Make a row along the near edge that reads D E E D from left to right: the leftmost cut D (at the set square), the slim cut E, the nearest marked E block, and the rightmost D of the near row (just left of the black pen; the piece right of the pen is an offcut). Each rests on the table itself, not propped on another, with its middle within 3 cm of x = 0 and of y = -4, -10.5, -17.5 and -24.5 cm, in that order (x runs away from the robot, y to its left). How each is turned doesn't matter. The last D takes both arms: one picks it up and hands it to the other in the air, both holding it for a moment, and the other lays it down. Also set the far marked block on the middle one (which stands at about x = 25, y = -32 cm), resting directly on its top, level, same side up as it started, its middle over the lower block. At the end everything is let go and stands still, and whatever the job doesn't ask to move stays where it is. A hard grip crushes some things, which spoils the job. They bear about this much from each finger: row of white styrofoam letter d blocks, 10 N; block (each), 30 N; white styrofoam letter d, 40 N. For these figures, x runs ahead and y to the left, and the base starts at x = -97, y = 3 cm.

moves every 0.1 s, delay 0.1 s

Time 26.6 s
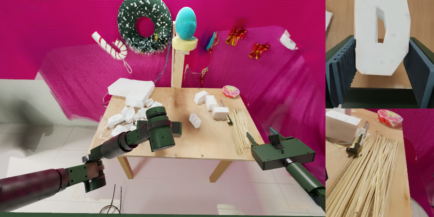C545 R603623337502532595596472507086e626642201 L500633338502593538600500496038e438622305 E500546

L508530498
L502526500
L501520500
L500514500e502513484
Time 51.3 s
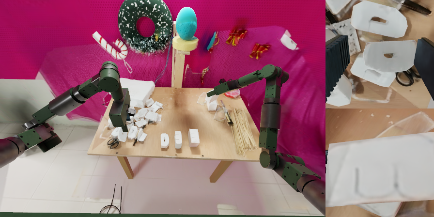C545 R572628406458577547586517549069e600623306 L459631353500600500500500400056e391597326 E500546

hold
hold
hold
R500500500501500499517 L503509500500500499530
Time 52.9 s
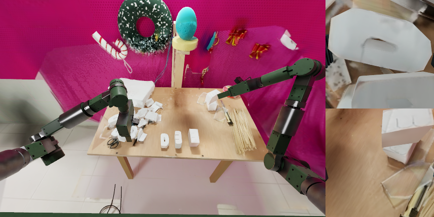C545 R577610383458577548586517549086e604624304 L461648353501600500501500400087e393609320 E500546

hold
hold
hold
L500499500500500500478
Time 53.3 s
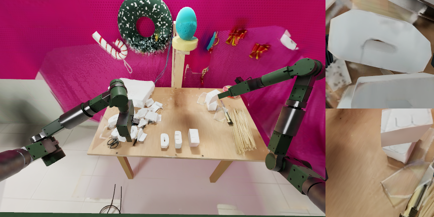C545 R578610383458577548586517549086e605624304 L461648353501600500501500400087e393609319 E500546

L500499500500500500478
L500500500500500500491
L500500500500500500495
L500500500500500500495
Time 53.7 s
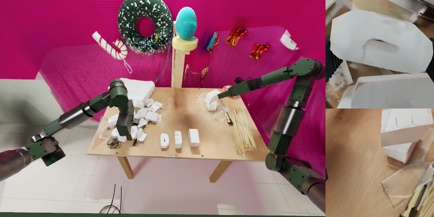C545 R578610383458577548586517549086e605624304 L461648353501600500501500400069e393609320 E500546

L500500500500500500495
L500492500500500500506
L500484500
L500476500
L500470500
L500469500
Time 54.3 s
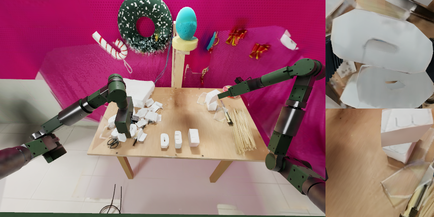C545 R578610383458577548586517549086e605624304 L461641353500600499501499400069e394606321 E500546

L501471500
L501484500
L501495500e497493503
Le496495502
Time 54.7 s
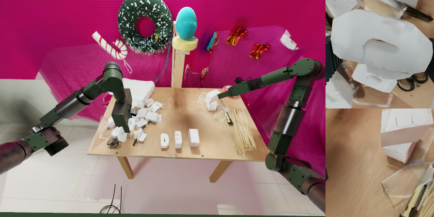C545 R578610383458577548586517549086e605624304 L461632353501600500500500400069e396602324 E500546

hold
hold
hold
R489500498497500509479 L508494503501499493500
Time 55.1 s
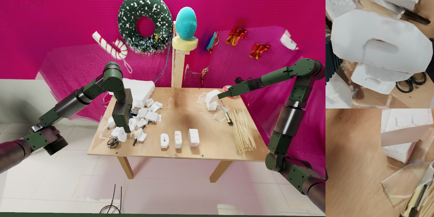C545 R578610383458577548586517549086e604624304 L462632353501600499500499400069e395601324 E500546

R478500496493499518479 L517488506502498486500
R471501495491499523492 L524484508503498480500
R468500494491499525500 L528483509503498477500e487512490
R467500494491498525500e483510490 L530487510503498476500e490517487
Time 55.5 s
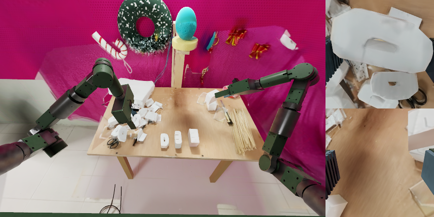C545 R569610381439568541578543546066e598626303 L470626355524597503503502400069e393604322 E500546

R468499494491498525500e484510488 L531489510503497476500
R469500494491499525500 L533492510502497476500
R467500494491499525500 L534494510503498476500
R467500495491499525500 L534494510503498476500
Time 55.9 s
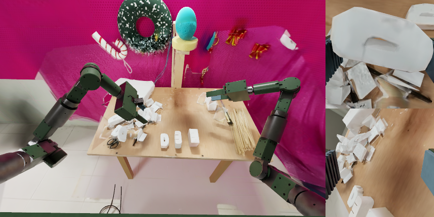C545 R556610379416545532555573540066e589630298 L483621360556582508508504400069e391614315 E500546

R468500495491499526500 L534494510502498475500
R469500496491498526500 L534494511502497475500
R470500496491498525500 L534494510502497476500
R471500497491499525500 L534494510503498476500
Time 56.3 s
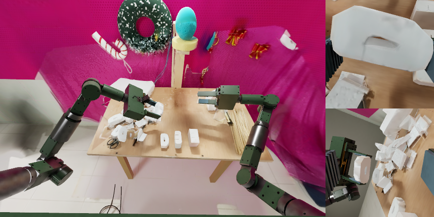C545 R542610378404514526522593530066e576633292 L498618365582556513513505401069e396627304 E500546

R472501497491499525500 L534494510502498476500
R483501498494499514500e489504489 L534494510502498476500
R495500499498499503500e503504495 L534493510502497475500e538520471
L532493509501497476500e539516474
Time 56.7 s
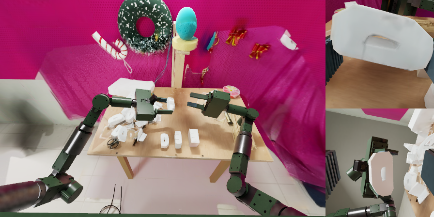C545 R533611377403491524496598520066e567634286 L512615369596523518517504402069e407637293 E500546

L531493508502498478500
L518496505501499488500
L506499501499500496500
hold
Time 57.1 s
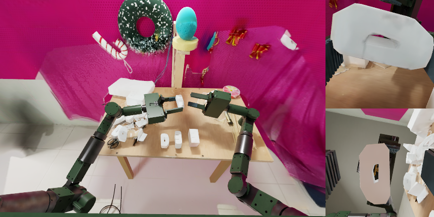C545 R533611377403491524496598520066e568634286 L522613372598500520520501402069e419641285 E500546

hold
hold
hold
R492498497
R484496495
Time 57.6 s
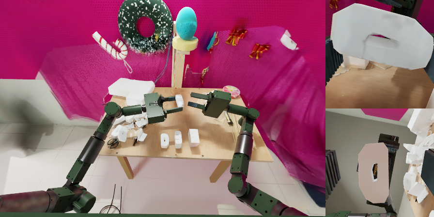C545 R533611377403491524496598520066e568634286 L522613372598499520520500402069e419641285 E500546

R481496494
R482496494501500500500
R484498495e497505490
R486499496e500506491
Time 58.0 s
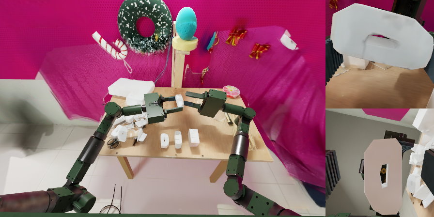C545 R526608375403491524496598522066e564634284 L522613372598499520520500402069e419641285 E500546

R487500496
R487500497
R492501498
R497501499e503503497
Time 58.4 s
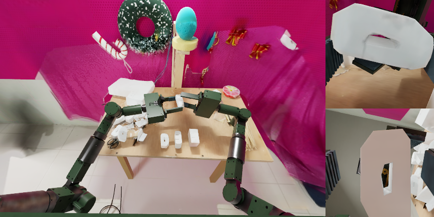C545 R521608374403491524496598522066e562635282 L522613372598499520520500402069e419641285 E500546

hold
hold
hold
R500500500500500500464
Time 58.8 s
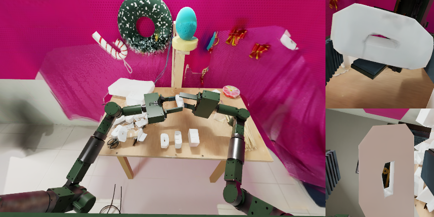C545 R520608373403491524496597522066e563636281 L522613372598499520520500402069e419641285 E500546

R500499500500500500464
R500500500500500500479
R500499500500500500494
R500499500500500500495
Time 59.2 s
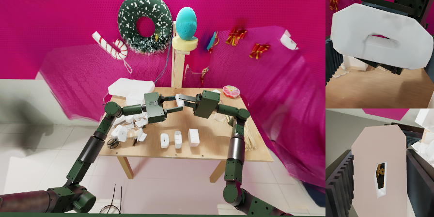C545 R520609374403491524496598522034e563636281 L522612372598499520520501402069e419641285 E500546

hold
R500500500500500500506
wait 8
L500499500500500500518
L500499500500500500518
L500500500500500500507
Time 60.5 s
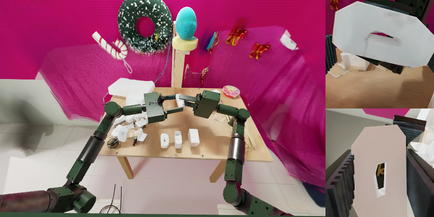C545 R520608374403491524496598522034e563636281 L522612372598499520520501402083e419641285 E500546

hold
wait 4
R510501500500501498500 L491498498
R519502500500501495500 L483496496
R524508495500503486500 L474495495
